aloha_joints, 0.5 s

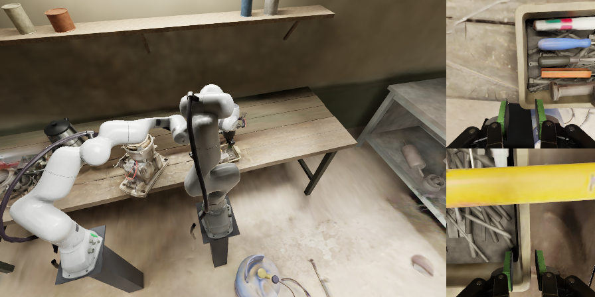R joints 4 19 -28 -137 23 150 -139, 441 -559 35, -2 6 -100, 99 11 -1, 30. L joints -40 57 -42 -69 38 113 -88, 303 -341 103, 1 0 -100, 11 -99 0, 35. Camera -520 -261 1154, 63 -17 -76, -26 -97 0
[-0.700, 0.988, -0.733, -1.211, 0.655, 1.968, -1.544, 0.40, 0.078, 0.330, -0.496, -2.386, 0.406, 2.612, -2.424, 0.34]

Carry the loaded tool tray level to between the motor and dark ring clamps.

[-0.700, 0.988, -0.733, -1.211, 0.655, 1.968, -1.544, 0.41, 0.079, 0.318, -0.498, -2.394, 0.403, 2.612, -2.423, 0.34]
